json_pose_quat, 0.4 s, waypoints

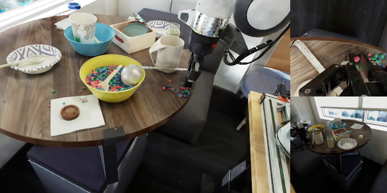R 379 0 15, 0 0 -100, -16 99 0, 16. Camera 362 524 382, 21 -71 -67, -92 -37 10
{"arm": {"position": [0.379, 0.000, 0.015], "rotation": [0.001, -0.082, 0.997, 0.001], "gripper": 0.016}}

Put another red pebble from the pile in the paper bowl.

{"arm": {"rotation": [0.001, -0.084, 0.997, 0.001], "gripper": 0.000}}
